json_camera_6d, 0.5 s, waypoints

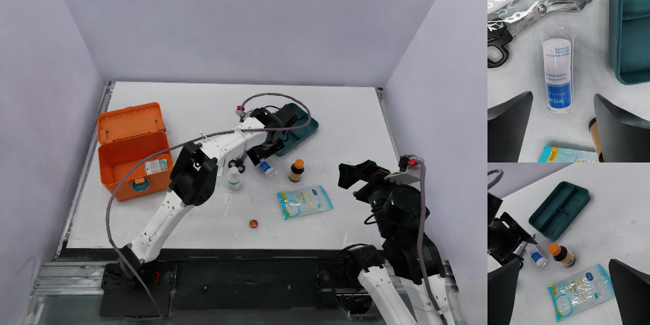R 295 23 787, -1 -74 67, 89 30 34, 86. L 67 -24 1042, -14 12 98, 83 -53 18, 63. Camera 940, 3 -52 -85
{"right": {"position": [0.295, 0.023, 0.787], "rotation": [0.453, -0.603, -0.657, 0.892, 0.298, 0.341], "gripper": 0.086}, "left": {"position": [0.067, -0.024, 1.042], "rotation": [-0.540, -0.841, 0.029, 0.831, -0.527, 0.180], "gripper": 0.063}}

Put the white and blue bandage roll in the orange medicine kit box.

{"right": {"position": [0.295, 0.023, 0.787], "rotation": [0.452, -0.603, -0.657, 0.892, 0.298, 0.341], "gripper": 0.086}, "left": {"position": [0.072, -0.019, 1.063], "rotation": [-0.561, -0.828, 0.025, 0.818, -0.550, 0.168], "gripper": 0.062}}
